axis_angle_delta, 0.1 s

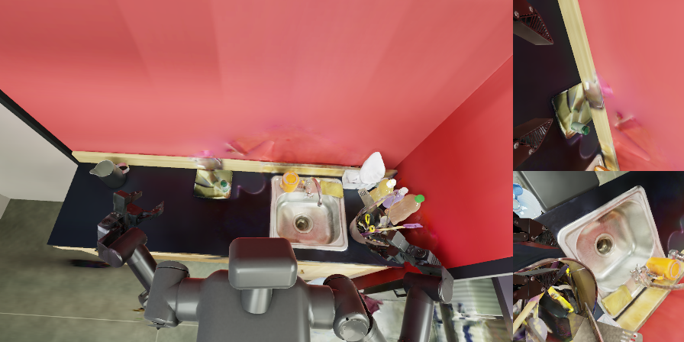R 270 -485 158, 42 40 -81, 81 -57 14, 31. L 378 444 247, 76 -30 -58, -37 -93 0, 103. Camera -5 8 1313, 45 1 -89, 6 -100 2

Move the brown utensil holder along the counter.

right position: 0.6 0.7 -1.2; rotation: 0.96 -0.18 -0.21 0.1; gripper: 3.0
